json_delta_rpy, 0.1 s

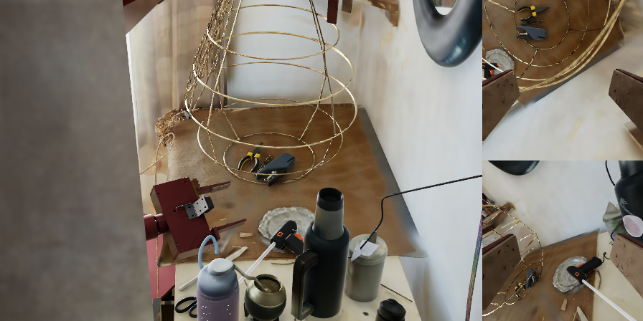R 433 -163 212, 49 87 -4, 73 -44 -52, 73. L 378 385 404, -1 -2 -100, -3 100 -2, 74. Camera 1057 -1087 1084, -45 69 -57, 84 54 0

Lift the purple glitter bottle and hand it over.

{"right": {"position": {"x": -0.7, "y": -37.3, "z": -5.4}, "rotation": {"roll": 0.1, "pitch": 1.6, "yaw": -4.6}, "grip": 1.00}}
